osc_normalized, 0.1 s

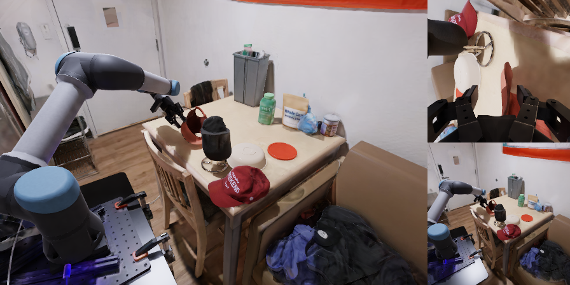R 565 475 133, 26 -74 -62, -31 55 -78, 55. Camera 115 -540 754, 45 69 -56, 84 -54 0

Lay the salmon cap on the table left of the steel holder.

[-0.004, 0.010, 0.109, 0.092, 0.032, -0.004, -0.77]
